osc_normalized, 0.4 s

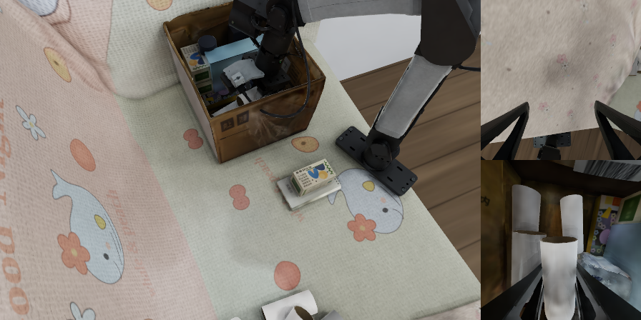R 130 -601 85, 24 -6 -97, -17 -99 2, 41. L 272 249 304, 47 -1 -88, -2 -100 0, 98. Camera 474 -280 671, -31 -33 -89, -74 67 1

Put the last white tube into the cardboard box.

[-0.003, -0.006, -0.001, 0.005, -0.004, 0.003, 0.20, 0.000, 0.000, 0.000, 0.000, 0.000, 0.000, -1.00]
